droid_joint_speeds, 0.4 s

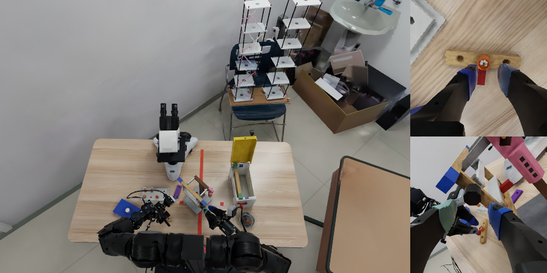R joints -7 43 -52 88 59 26 39, 216 -32 171, 67 74 -1, 53 -48 -70, 35. L joints -23 -55 63 90 -44 -4 40, 217 184 37, 18 -20 -96, -72 -69 1, 22. Camera -104 -26 1325, 52 1 -85, 3 -100 1

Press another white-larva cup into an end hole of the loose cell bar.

[0.00, 0.00, 0.00, 0.00, 0.00, 0.00, 0.00, 0.64, 0.02, -0.08, -0.15, -0.04, -0.28, 0.23, 0.03, 0.73]
